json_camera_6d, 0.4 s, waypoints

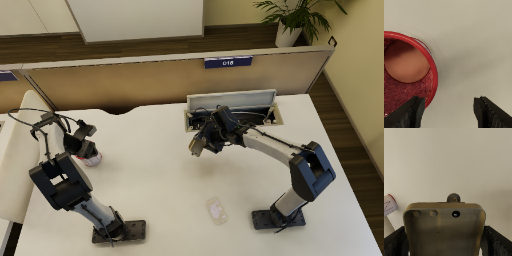R 38 57 951, -61 23 76, 67 66 34, 52. L -421 100 937, 21 38 90, 93 19 -30, 41. Camera 969, -1 -53 -84
{"right": {"position": [0.038, 0.057, 0.951], "rotation": [0.420, -0.716, 0.558, 0.670, 0.659, 0.341], "gripper": 0.052}, "left": {"position": [-0.421, 0.100, 0.937], "rotation": [0.289, -0.906, 0.310, 0.933, 0.194, -0.303], "gripper": 0.041}}

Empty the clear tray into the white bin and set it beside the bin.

{"right": {"position": [0.036, 0.018, 0.918], "rotation": [0.372, -0.724, 0.581, 0.462, 0.687, 0.560], "gripper": 0.010}, "left": {"position": [-0.366, 0.109, 0.920], "rotation": [0.490, -0.853, 0.181, 0.806, 0.365, -0.466], "gripper": 0.046}}
